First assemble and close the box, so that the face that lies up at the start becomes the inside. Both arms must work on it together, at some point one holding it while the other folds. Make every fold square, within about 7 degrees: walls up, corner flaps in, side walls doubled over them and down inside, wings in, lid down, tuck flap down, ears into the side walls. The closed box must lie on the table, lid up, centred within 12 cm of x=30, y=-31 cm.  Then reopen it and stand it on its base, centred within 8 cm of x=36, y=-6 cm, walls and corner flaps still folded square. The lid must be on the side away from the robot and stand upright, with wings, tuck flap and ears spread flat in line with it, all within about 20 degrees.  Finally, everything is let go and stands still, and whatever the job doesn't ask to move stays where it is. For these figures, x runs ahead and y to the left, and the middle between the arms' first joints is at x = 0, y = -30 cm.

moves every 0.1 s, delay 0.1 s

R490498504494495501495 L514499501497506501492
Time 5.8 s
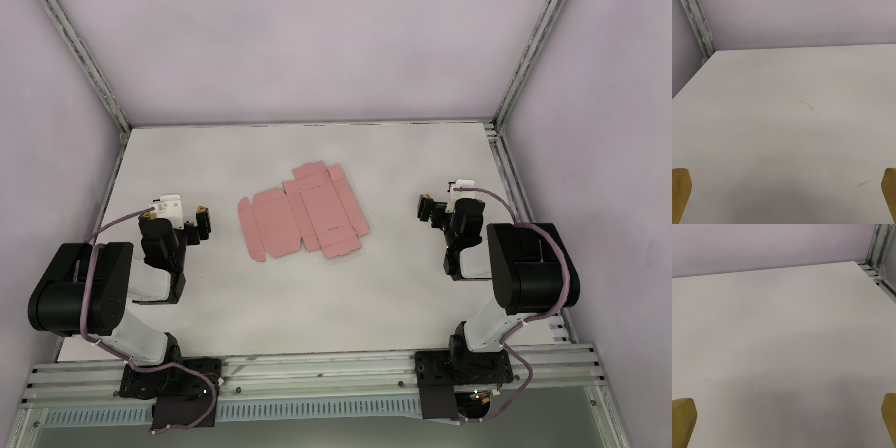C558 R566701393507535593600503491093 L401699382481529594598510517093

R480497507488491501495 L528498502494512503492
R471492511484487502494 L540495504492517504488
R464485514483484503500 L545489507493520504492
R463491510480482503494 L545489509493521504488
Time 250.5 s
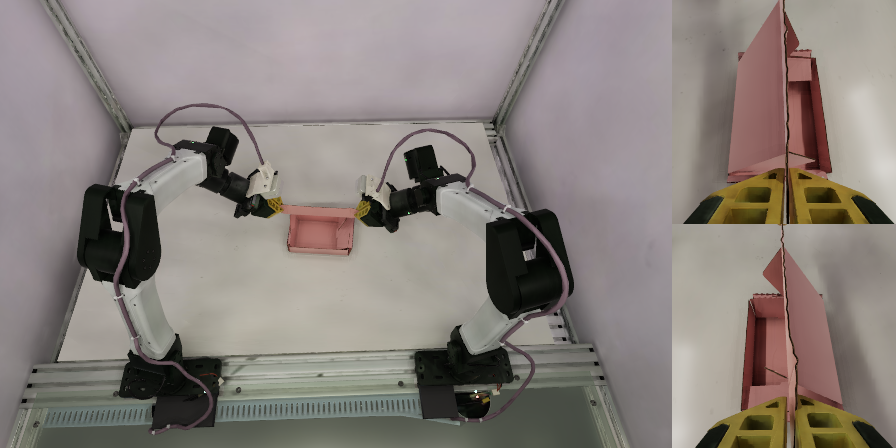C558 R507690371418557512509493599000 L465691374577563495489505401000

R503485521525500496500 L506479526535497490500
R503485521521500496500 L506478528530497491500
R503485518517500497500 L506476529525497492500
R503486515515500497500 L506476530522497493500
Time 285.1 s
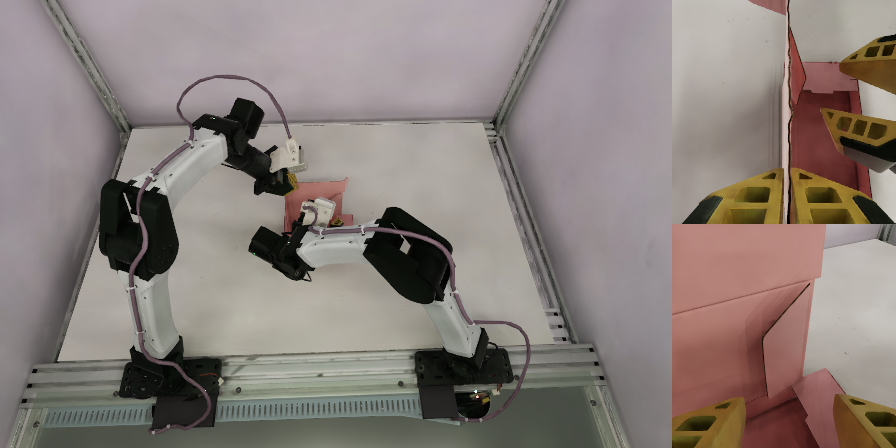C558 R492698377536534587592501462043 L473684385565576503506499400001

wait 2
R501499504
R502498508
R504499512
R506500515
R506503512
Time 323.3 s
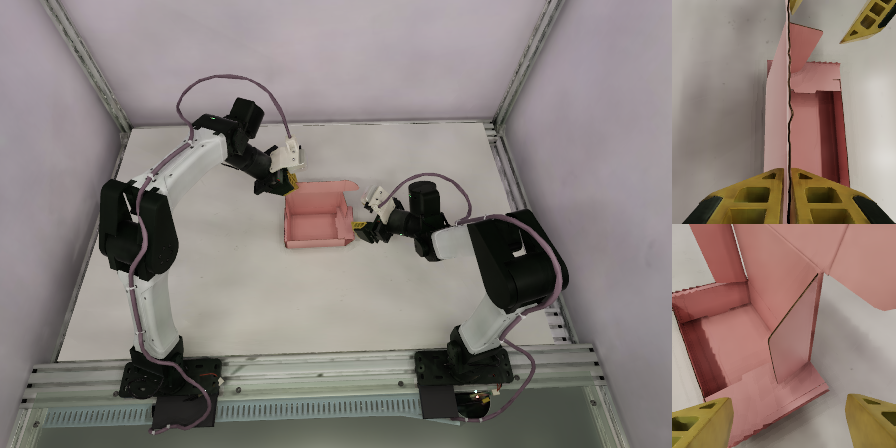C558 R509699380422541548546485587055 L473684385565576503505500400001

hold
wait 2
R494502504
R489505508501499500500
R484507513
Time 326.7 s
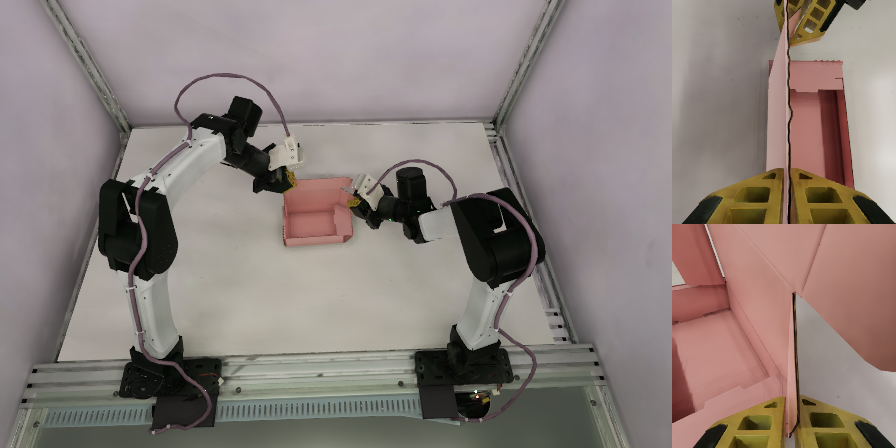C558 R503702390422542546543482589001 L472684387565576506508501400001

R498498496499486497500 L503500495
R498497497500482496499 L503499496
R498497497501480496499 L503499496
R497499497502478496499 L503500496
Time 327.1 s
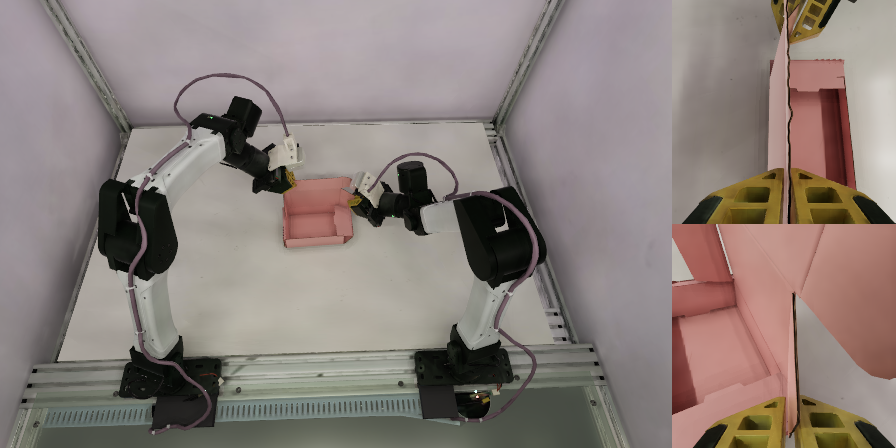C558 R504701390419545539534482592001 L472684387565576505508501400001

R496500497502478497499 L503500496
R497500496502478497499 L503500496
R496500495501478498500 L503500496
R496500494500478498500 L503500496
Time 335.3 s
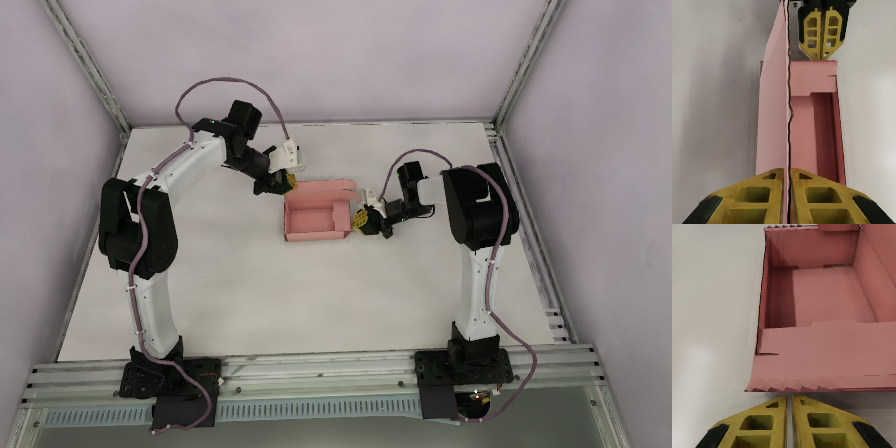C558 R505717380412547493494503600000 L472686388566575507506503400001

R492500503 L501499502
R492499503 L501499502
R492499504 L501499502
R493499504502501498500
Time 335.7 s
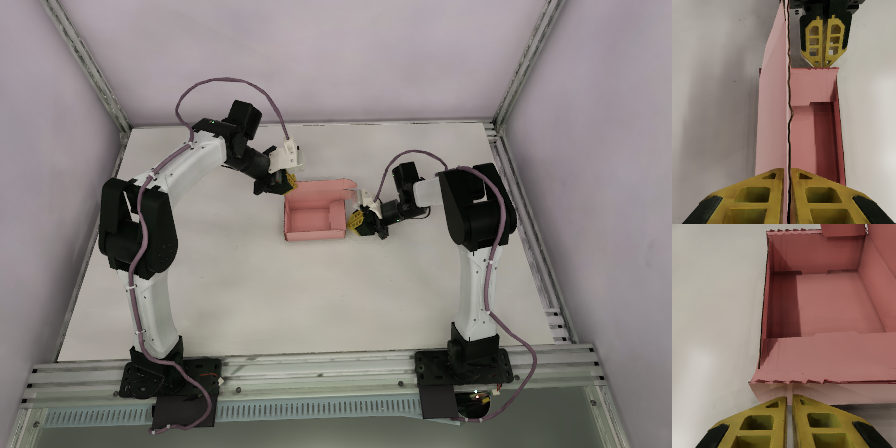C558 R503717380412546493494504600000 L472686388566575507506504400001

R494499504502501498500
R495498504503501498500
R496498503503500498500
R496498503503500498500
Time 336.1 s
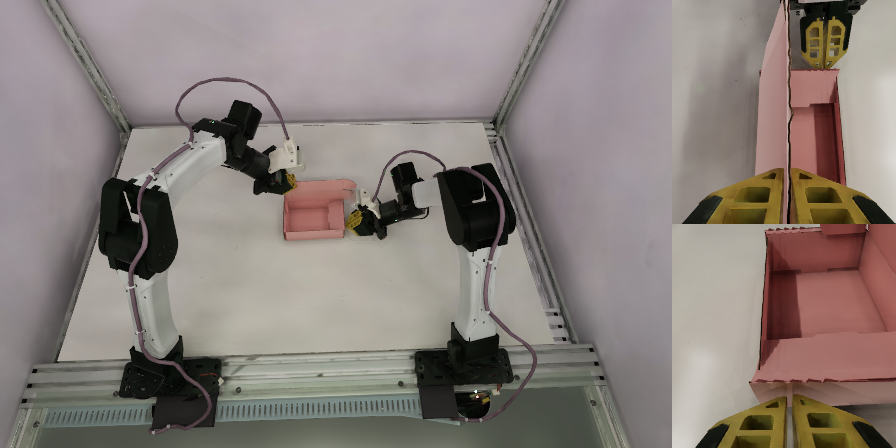C558 R502717380412546493495505600000 L472687388566575507506505400001

R497498504503500498500
R498497504503500498500
R498497504503500499500
R499497504503500499500
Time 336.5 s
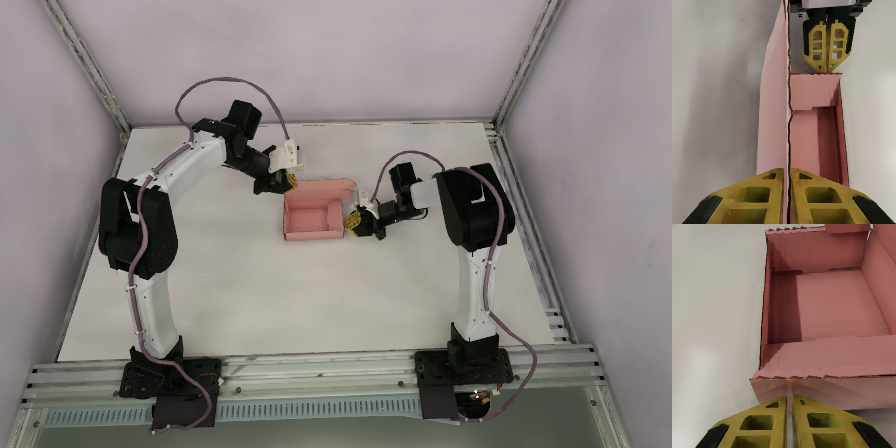C558 R502717379412547493495505600000 L472687389566575508506505400001

R499496504
R499496504
R499496504
R499495503
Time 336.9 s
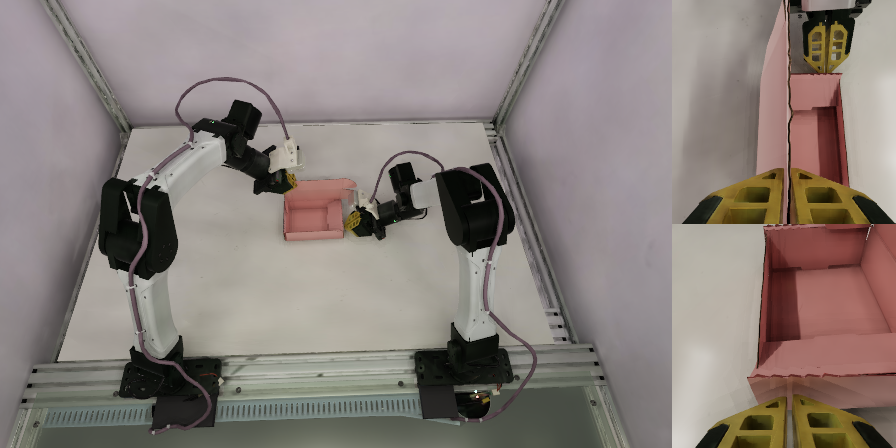C558 R502718380413548493495505600000 L472687389566575508506505400001

R499495503
R499495503
R499495503
R499495503
R499495503
R499495502
R499495501
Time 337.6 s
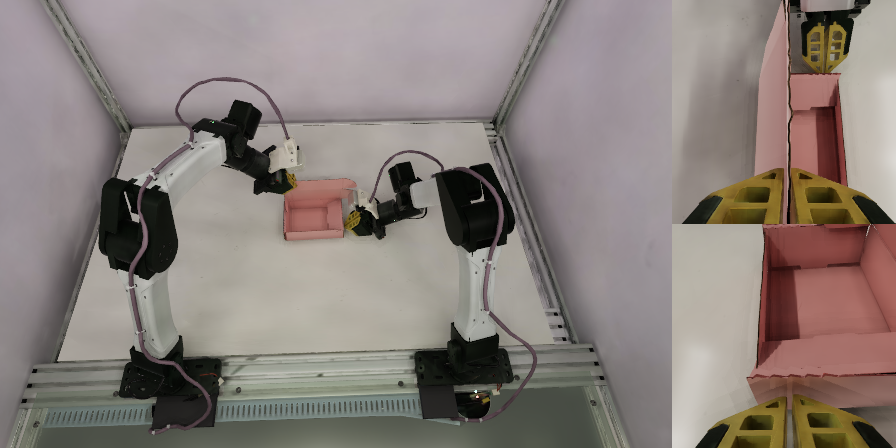C558 R502718380413549494495504600000 L472687389566575508506505400001

R499496500
R499497500
R499498500
hold
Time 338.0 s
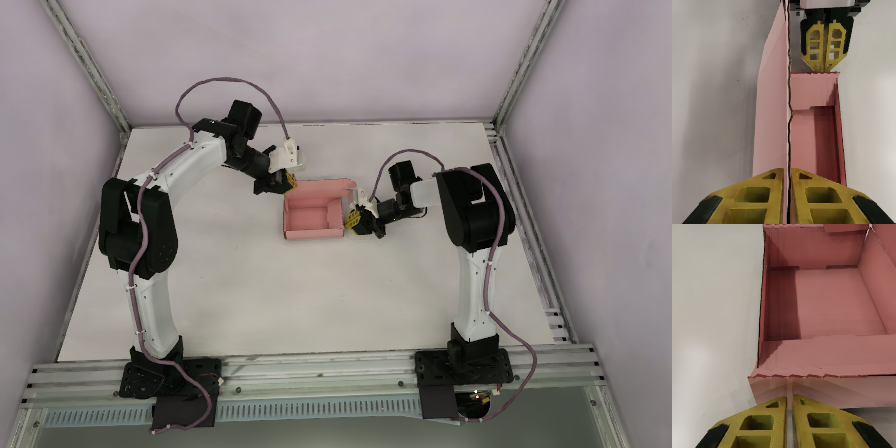C558 R501717381413549495495503600000 L472687389566575508506505400001

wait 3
R499499495 L500498498
R500499491 L500497498499500499500
R500499487 L500496497498500499500
R500502482 L501495496
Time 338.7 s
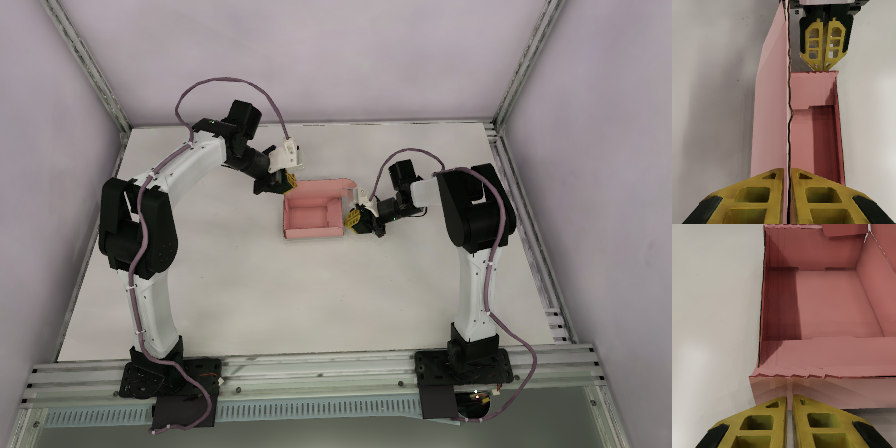C558 R501716381413549495495501600000 L472687389566575508506505400001

R500506479 L501494496497500499500
R501507478496500500500 L501493497
R501507478496500500500 L501493499497500499500
R501507478496500500500 L501492500
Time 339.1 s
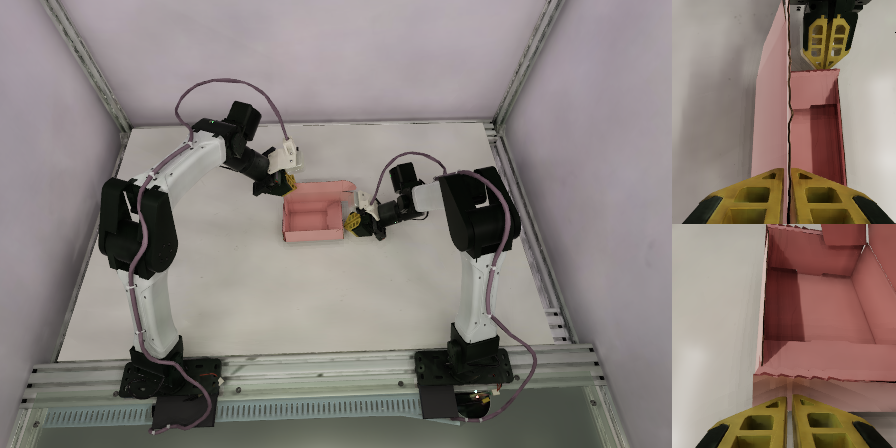C558 R501715378412548496495499600000 L472687387566575505506501400001

R501508479496500500500 L501492501498500499500
R501508479495500500500 L501493500
R501508481495500499500 L502494501
R501507480495500499500 L501494502499500500500
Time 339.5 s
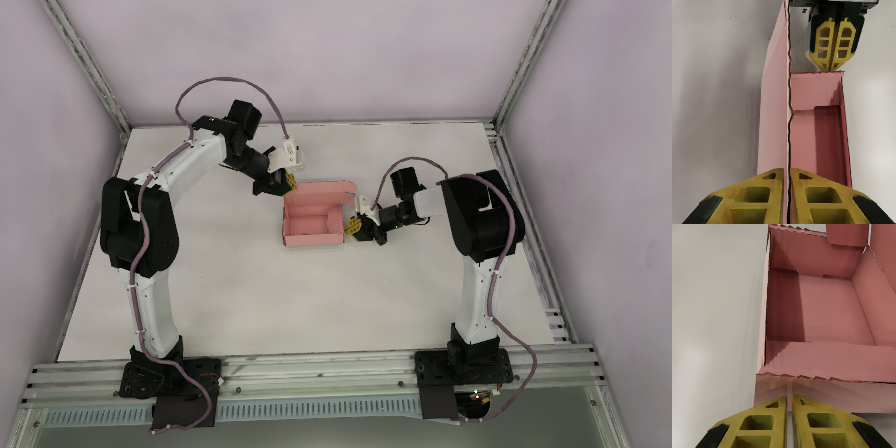C558 R502715374412548496495498600000 L472686386567575503506498400001

R501508480495500499500 L501494502
R501509480495500499500 L501495502
R501509483495500499500 L501496501
R501509486495501499500 L500497501
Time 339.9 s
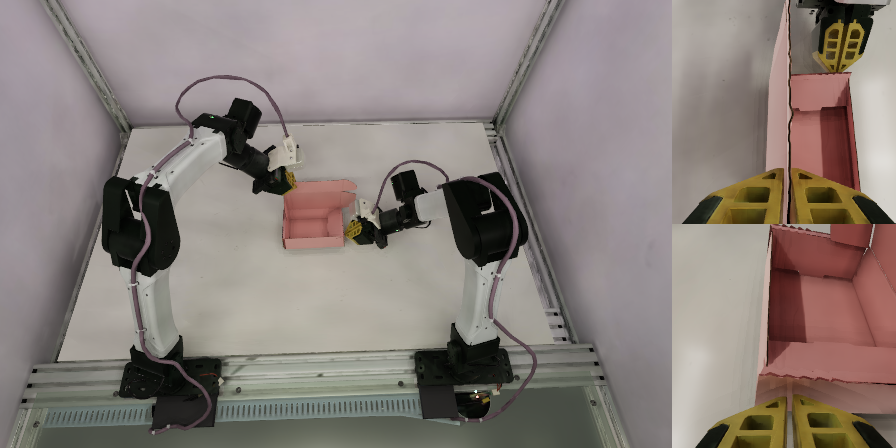C558 R502714372412548496495499600000 L472685386567575502506497400001

R501509488495501499500 L500497501
R501509489495501499500 L500498502
R501509489496500499500 L500498502
R501509489496500499500 L500498502
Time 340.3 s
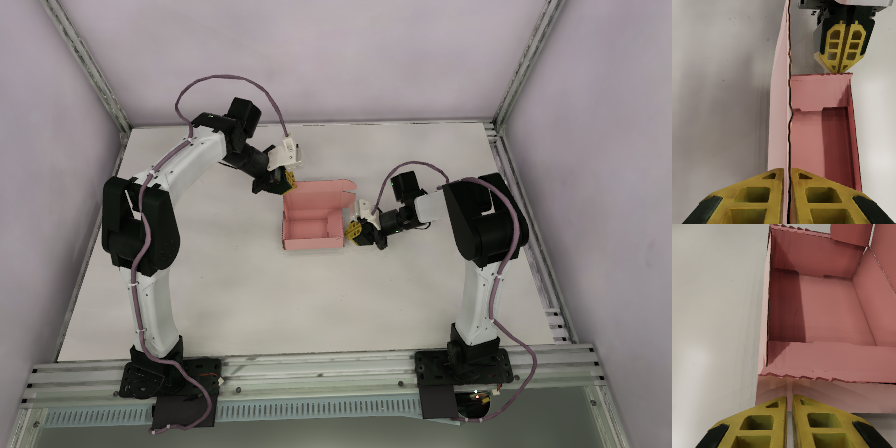C558 R502714371412548496495499600000 L472685386566575502506497400001

R501508490496500499500
R501505495
R501503498
R501502499
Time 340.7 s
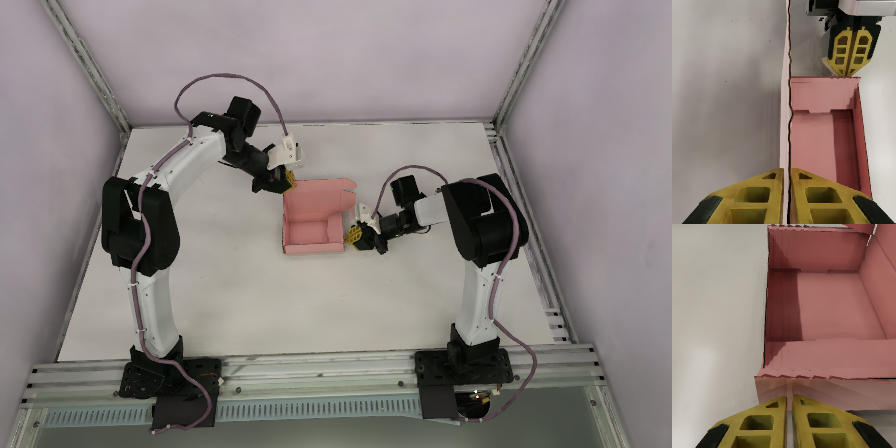C558 R502716369412548495495502600000 L472684387567575502506497400001

R501502499
R501502499
R501502499
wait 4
R505501500
R509501500
R510486500
R510471500
R509471502
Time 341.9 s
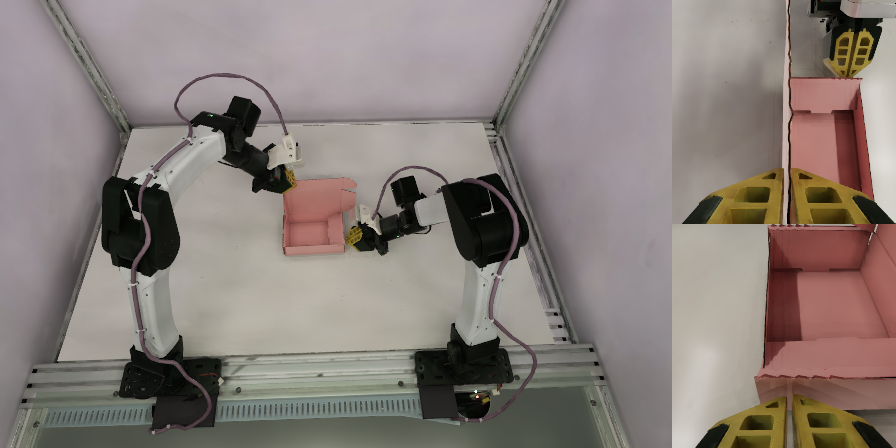C558 R502715368413548493494503600000 L472684387567574502506497400001

R507475506497504495514 L499502500500500501514
R507484507492508489507 L498503499499500501512
R507490507488512483505 L498503499499500501521
R507491508486515479500 L498503499499500501512
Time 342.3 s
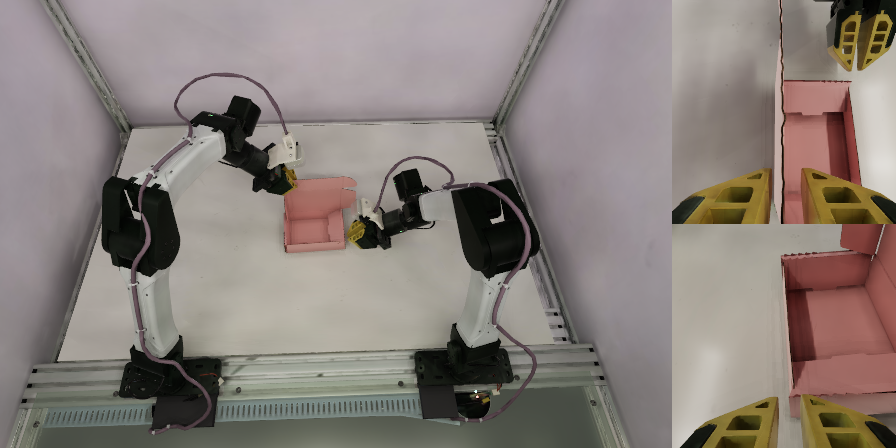C558 R503709367414551494497507600007 L473684387568574502506497400015

R506492508486517478500 L499502499500500501506
R508493507486520477500 L499502499
R510494508487522477507 L488491499
R511494509489523477507 L477481499
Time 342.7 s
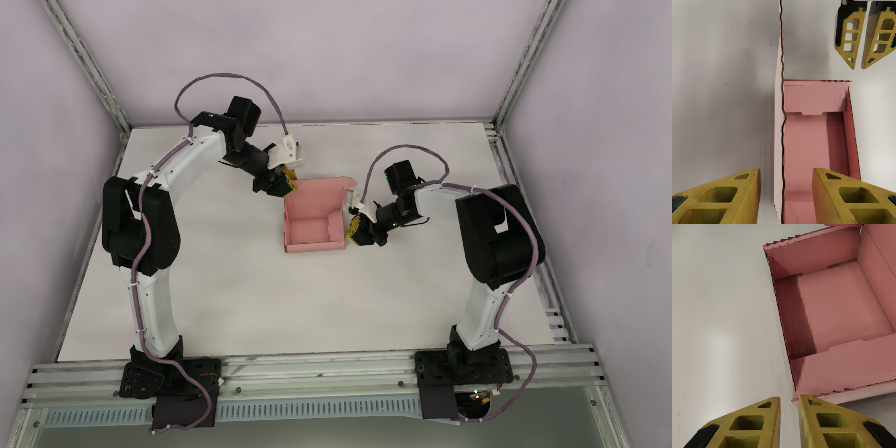C558 R502707367424565496511518598008 L473684387568574502506497400024

R511495510493518483500 L479481499
R512494511494520483500 L472477497
R512493512495522483500 L469474492
R509491512498518486500 L476478490498502500500
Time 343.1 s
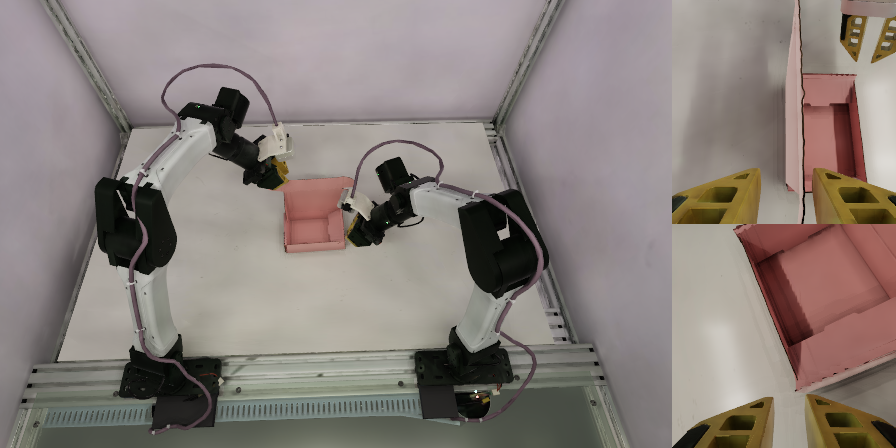C558 R503707367435576501529525592013 L467679389567574504508499400024

R508488514499520486507 L475485486498502500500
R509488515499523485507 L474494480497502501500
R507488516500526484507 L472498476498499501500
R507488517502528483500 L470499473499496501500
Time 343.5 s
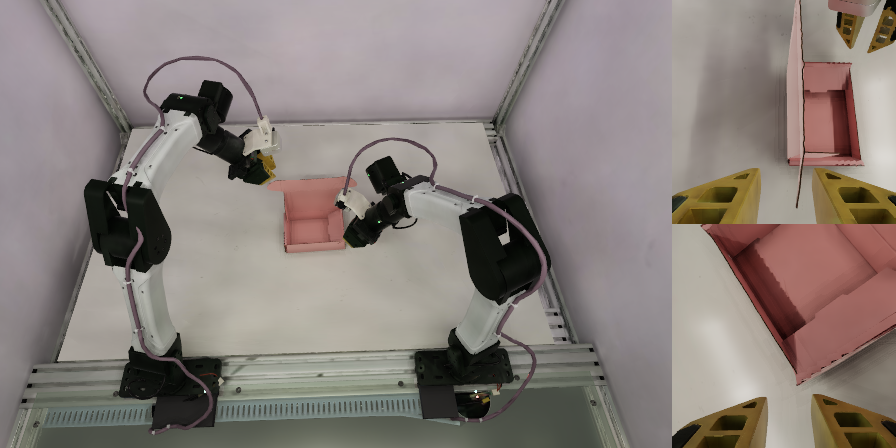C558 R503707367445583506546525585021 L460676389567574504508498400024

R508490519504530484505 L475501470503490501507
R509491521505532485500 L481501475508484500507
R509492522507533487505 L486506480511479499510
R509490523509533488500 L488509489512475499506
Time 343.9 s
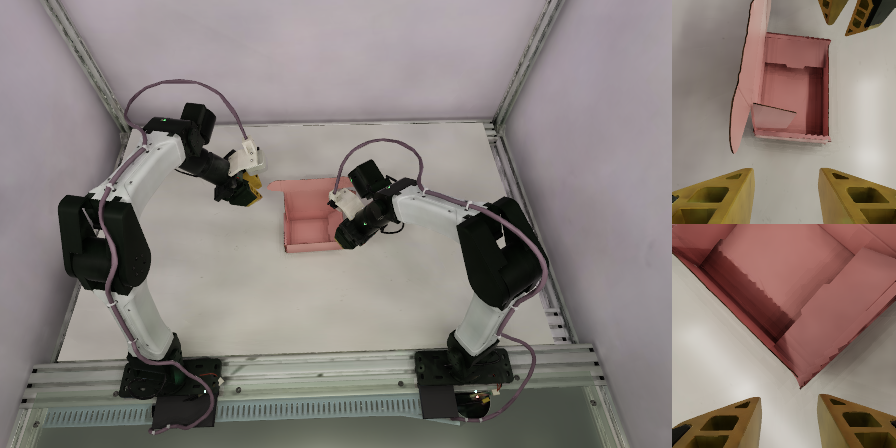C558 R501708367459590515567518572027 L453680377566575507517494402031

R508489525512534490506 L492513497513473497508
R507489526514534492500 L495515500513473496506
R506488528516534494505 L501515505513473493509
R507489528517534495500 L507512509514473491506
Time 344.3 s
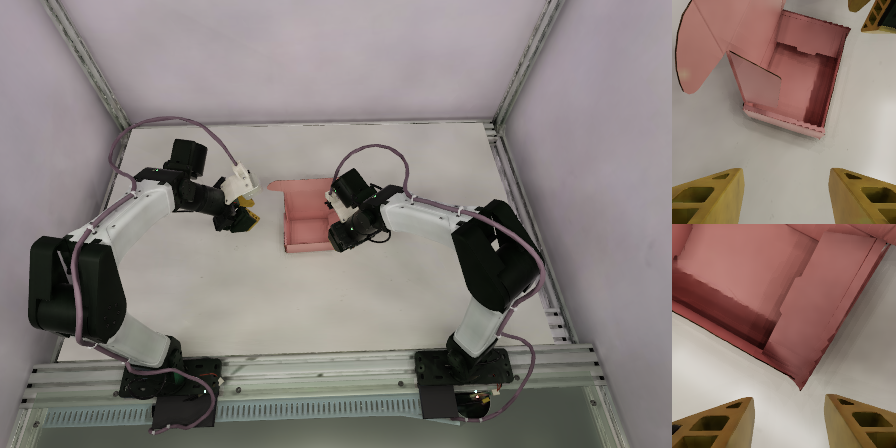C558 R500709367473593526584509553034 L451689370564572526540498408042

R508491527518533496506 L511507517514474490508
R509493525517530497500 L511500522514476489505
R510496523516526497500 L510493526514479490500
R512498520513520497500 L505488523513484492500
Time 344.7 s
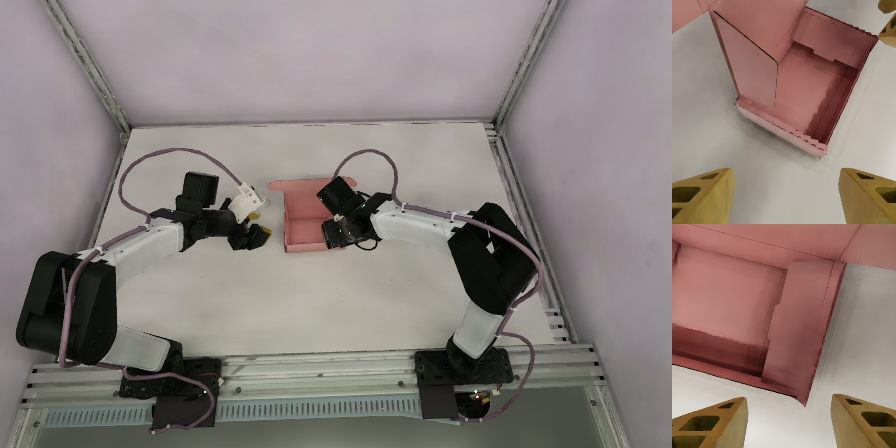C558 R499707369482589541595504532040 L455697369563566541557498418050

R512500519511518497500 L503488520512486493506
R512500518511516496500 L502492516510488494506
R510501517510515496500 L503497512508489495500
R510502515510514496500 L503500511507489495500
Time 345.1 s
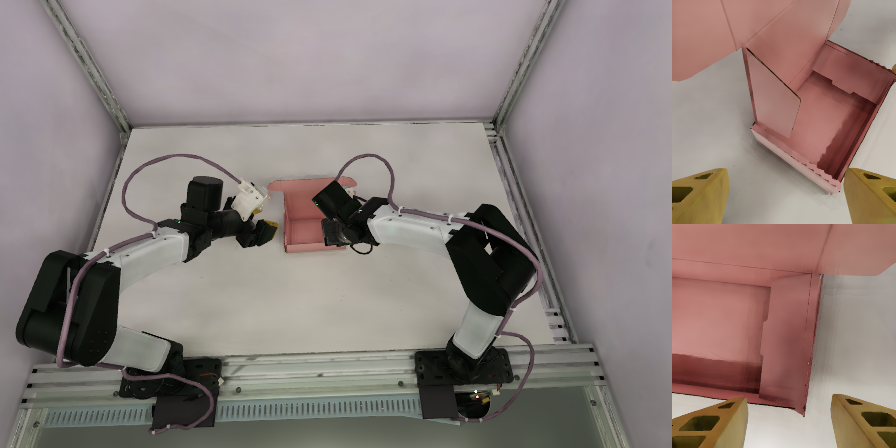C558 R499706371486586549598504521040 L458696373562559552565498424055

R511503515510514496500 L503501511507489495500
R511503515510514496500 L502501511507489495500
R511502515509512496500 L500498510507490496500
R511501514508510495500 L498495509506492497500
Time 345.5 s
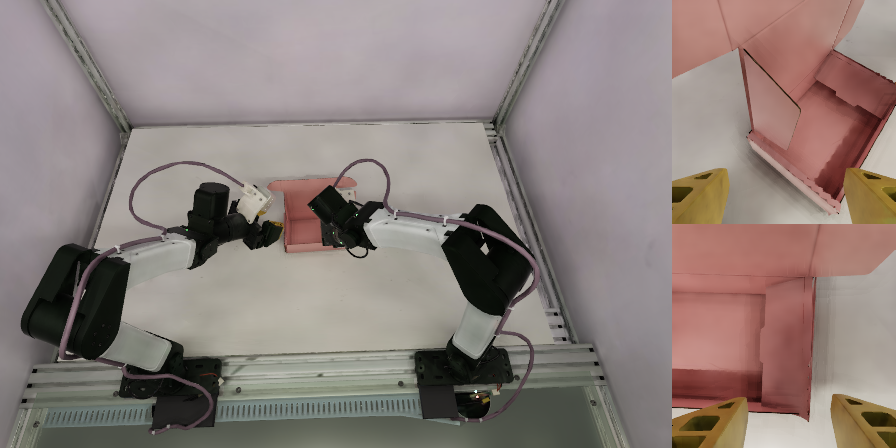C558 R498707371489584553599504513040 L460698374562555556569496428055

R512501514507508495500 L496494508506494499500
R511501513507507495500 L496495506505495500500
R511501512506506495500 L495497505505495500500
R511502512506506494500 L495497505505495500500
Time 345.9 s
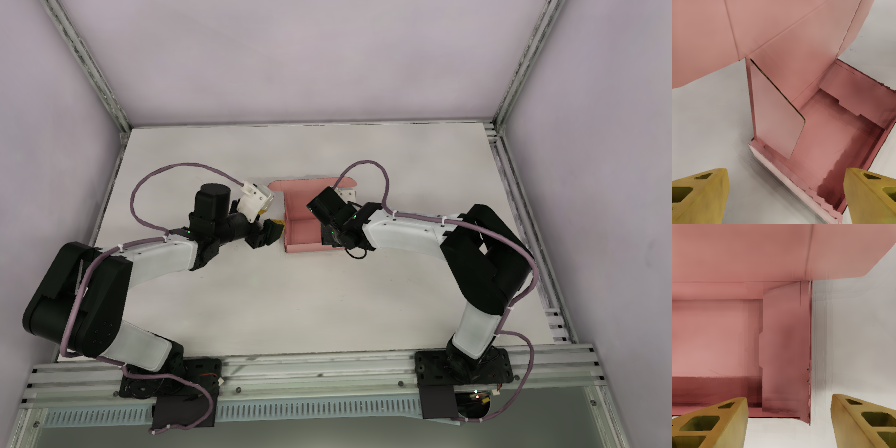C558 R498707372491583554599504510040 L461697375562553558570496429055

R510501510505505495500 L496498504504496500500
R509499509504504496500 L498497503503498500500
R506497507504503497500 L499496502
R504497505502502498500 L500498500
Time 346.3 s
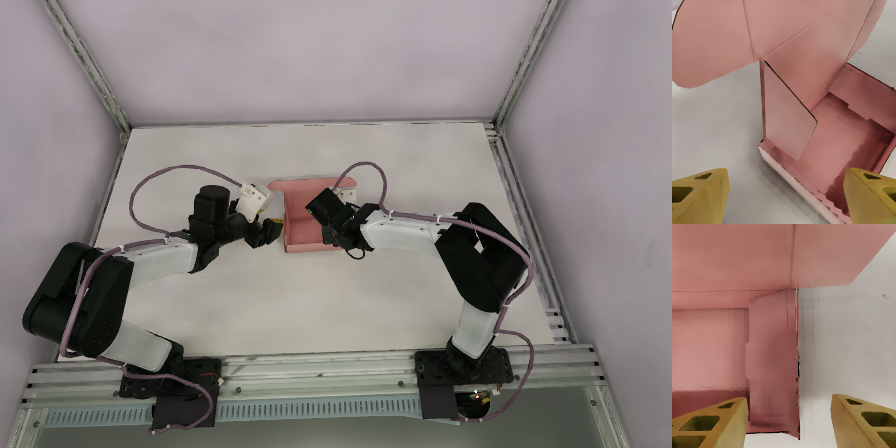C558 R500707374496582557600500507040 L460697376560551562573498431055

R502499502
hold
hold
hold
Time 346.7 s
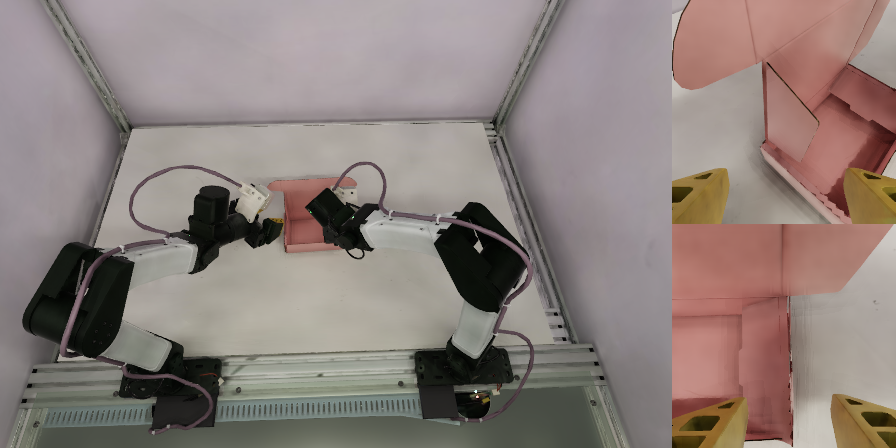C558 R501707375498581559600499506040 L460697376559551562573498432055

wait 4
R499503503
R499508507
R499511510499500501500
R498511514499500502500
R496509512
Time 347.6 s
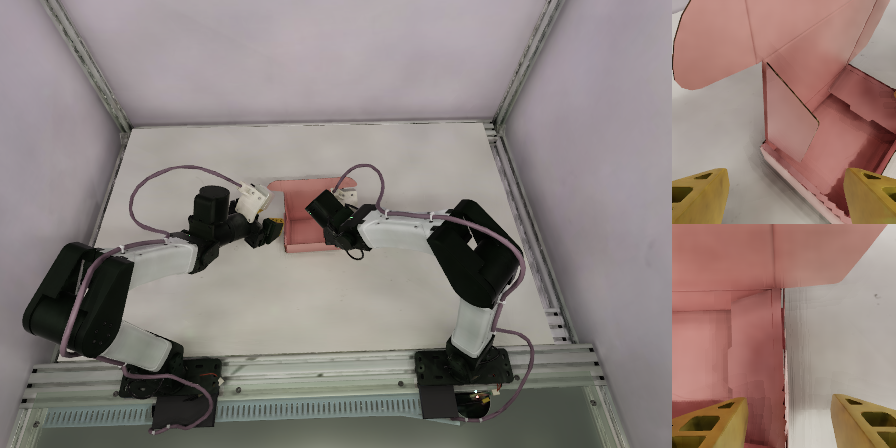C558 R502711375500582557600496505040 L460697376559551562573498432055

R493508509501499503500
R492507506501498504500
R493504505501498503500
R494505504501498503500
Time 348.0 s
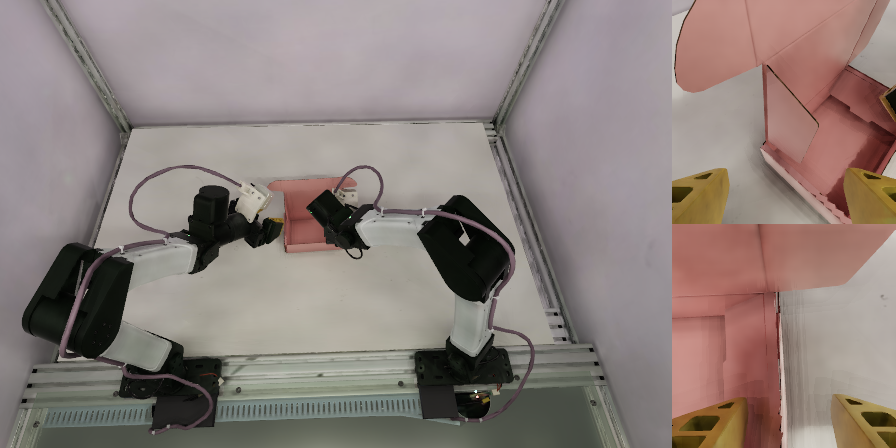C558 R502714377501582557600497503040 L460697376560551562573499432055

R496507502500498502500
R497510502500498502500
R498512501
R499511500
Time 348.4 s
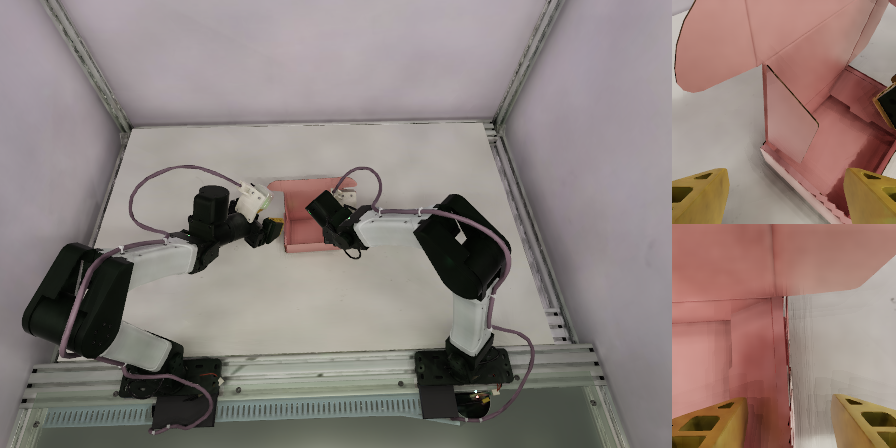C558 R501716378500581558600498503040 L460697376560551562573499432055

R500510498
R501508497
R501507497499498501492
R502508497498498500492
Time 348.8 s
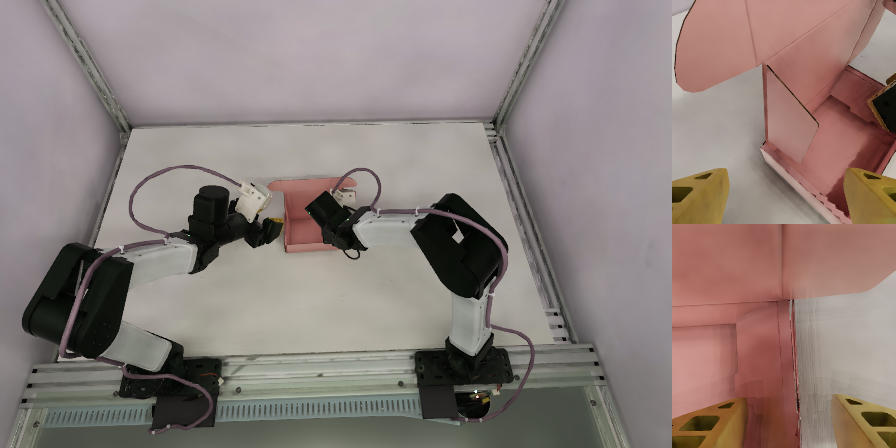C558 R500716379499581559600499503039 L460697376560551562573499432055

R502508496
R502506497
R501504498
hold
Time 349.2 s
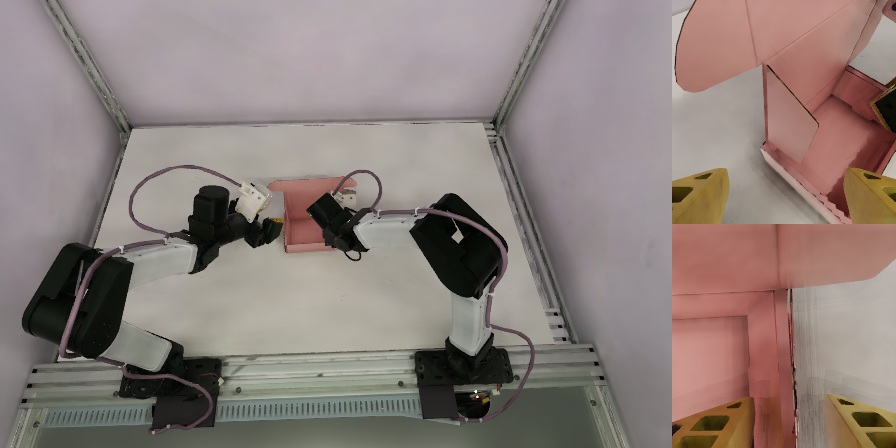C558 R501718378498582558600499504033 L460697376560551562573499432055

R500500500500499500489
R500500500500499500489
R500500500500500500495
hold
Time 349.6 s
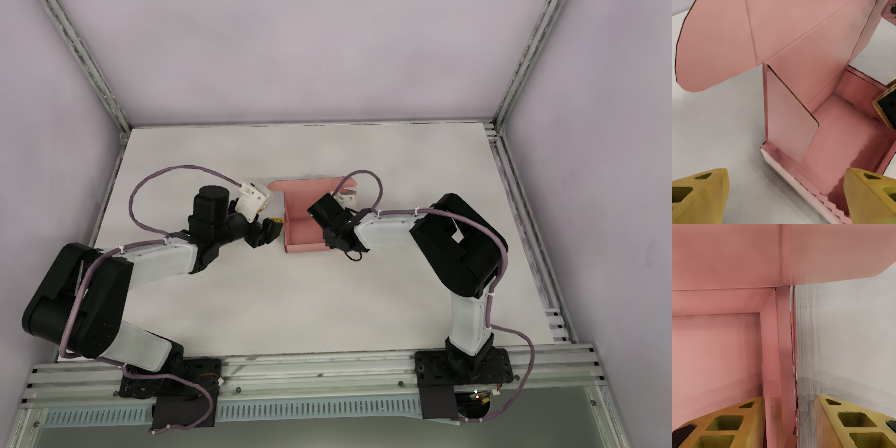C558 R501718378498582557600499505022 L460697376560551562573499432055

hold
hold
R500500500500500500488
R500500500500500500488
